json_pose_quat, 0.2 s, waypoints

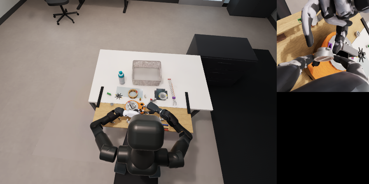R 409 1 137, -13 71 -70, 56 63 54, 32, tips -17 92 168, -16 147 178, -33 104 137, -39 104 115, -53 104 115. L 391 18 146, 60 -65 -46, -67 -73 15, 47, tips 42 101 150, 42 171 146, 50 116 106, 63 116 91, 86 113 82. Camera -88 29 1286, 52 3 -86, 8 -100 2
{"right": {"position": [0.409, 0.001, 0.137], "rotation": [0.172, -0.246, -0.887, -0.350], "gripper": 0.032, "thumb": [-0.017, 0.092, 0.168], "index": [-0.016, 0.147, 0.178], "middle": [-0.033, 0.104, 0.137], "ring": [-0.039, 0.104, 0.115], "little": [-0.053, 0.104, 0.115]}, "left": {"position": [0.391, 0.018, 0.146], "rotation": [0.248, 0.809, -0.274, 0.457], "gripper": 0.047, "thumb": [0.042, 0.101, 0.150], "index": [0.042, 0.171, 0.146], "middle": [0.050, 0.116, 0.106], "ring": [0.063, 0.116, 0.091], "little": [0.086, 0.113, 0.082]}}

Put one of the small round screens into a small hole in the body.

{"right": {"rotation": [0.173, -0.246, -0.887, -0.349], "gripper": 0.018, "index": [-0.016, 0.148, 0.178]}, "left": {"position": [0.388, 0.023, 0.150], "rotation": [0.253, 0.812, -0.267, 0.452], "gripper": 0.053, "thumb": [0.042, 0.102, 0.149]}}
